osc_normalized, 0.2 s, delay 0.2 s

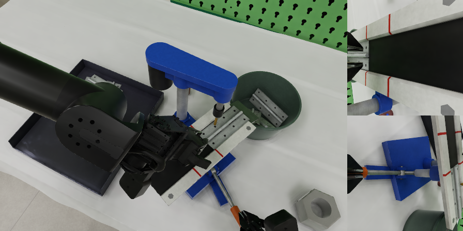R 406 -187 84, 50 60 -63, 77 -64 1, 0. L 493 -21 198, 60 -25 -76, 38 93 0, 16. Camera 216 -96 772, 46 23 -86, 45 -89 0

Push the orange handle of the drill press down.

[0.014, 0.020, 0.134, -0.003, 0.007, -0.002, 1.00, -0.120, 0.105, 0.056, 0.003, 0.003, -0.003, -0.08]
